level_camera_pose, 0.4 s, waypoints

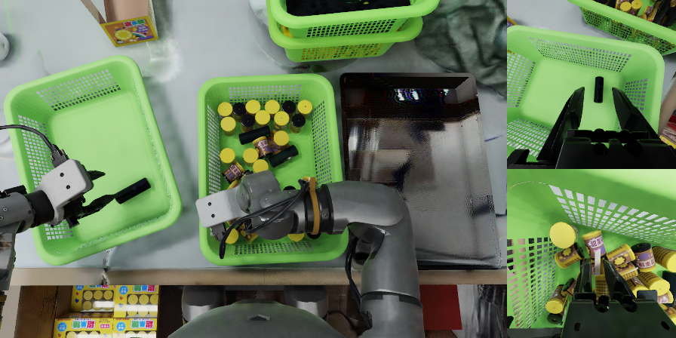R -9 666 64, -13 99 -5, -27 1 96, 18. L -250 591 94, 51 76 41, 55 7 -83, 39. Camera 708, 1 98 21, 100 -1 0
R498667266487599495473501596018 L437648273551576541555507417039

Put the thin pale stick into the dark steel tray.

R498667266487599496472501596005 L438648274551576541556507417039
